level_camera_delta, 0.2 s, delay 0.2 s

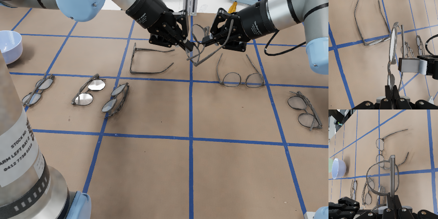R 115 382 618, -71 61 35, 64 77 -3, 4. L 64 383 594, 72 69 -3, 66 -70 -28, 4. Camera 572, 1 72 70, 100 -1 0

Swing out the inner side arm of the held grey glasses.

R515483494485487502497 L500501500513512499496
